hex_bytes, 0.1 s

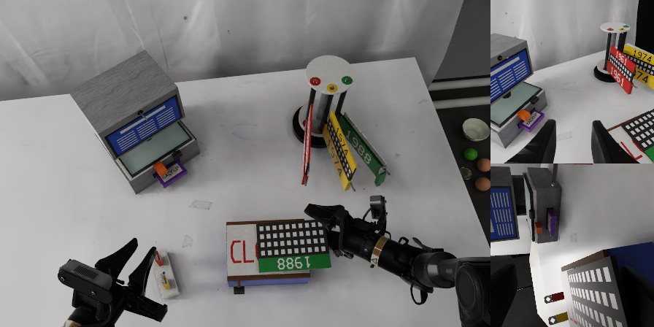R 129 838 313, -78 32 54, 25 95 -20, 79. L -178 643 191, 38 29 88, 91 3 -41, 27. Camera 944, -2 88 47, 100 2 0

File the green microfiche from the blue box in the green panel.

8008008008008017F29D7800800800800800800B72
